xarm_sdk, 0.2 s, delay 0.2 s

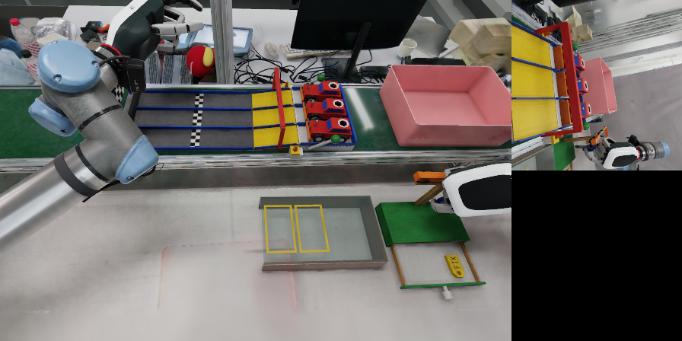R 469 -607 182, 22 -35 -91, 2 94 -35, 65, tips -19 101 199, -15 179 200, -17 126 121, -38 126 106, -58 118 91. L 811 42 466, 5 -99 15, 100 5 0, 53, tips 6 102 197, 2 169 198, 8 123 121, 30 123 107, 51 116 93. Camera 183 -26 823, 52 -8 -85, -7 -100 5
right.set_servo_cartesian([469.4, -606.9, 181.5, -159.0, 12.3, -176.8])
right.set_gripper_position(576)
right.move_thumb(-18.8, 101.3, 199.1)
right.move_index(-15.5, 179.1, 199.7)
right.move_middle(-16.7, 126.0, 121.3)
right.move_ring(-38.1, 125.6, 106.4)
right.move_little(-58.3, 118.4, 90.7)
left.set_servo_cartesian([811.4, 42.2, 465.6, -1.7, 81.1, -88.9])
left.set_gripper_position(469)
left.move_thumb(6.2, 101.9, 197.4)
left.move_index(2.5, 168.7, 198.2)
left.move_middle(7.5, 123.5, 120.7)
left.move_ring(29.9, 123.1, 107.1)
left.move_little(51.0, 116.0, 92.8)

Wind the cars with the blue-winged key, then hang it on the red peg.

right.set_servo_cartesian([474.0, -607.0, 180.7, -159.3, 14.2, -175.6])
right.set_gripper_position(167)
right.move_thumb(-18.7, 101.0, 199.2)
right.move_index(-15.5, 179.0, 199.7)
right.move_middle(-16.6, 126.1, 121.2)
right.move_ring(-38.1, 125.6, 106.3)
left.set_servo_cartesian([811.4, 42.2, 465.7, -1.8, 81.2, -89.0])
left.set_gripper_position(518)
left.move_thumb(6.3, 102.8, 197.2)
left.move_index(2.6, 168.1, 198.1)
left.move_ring(29.8, 123.1, 107.1)
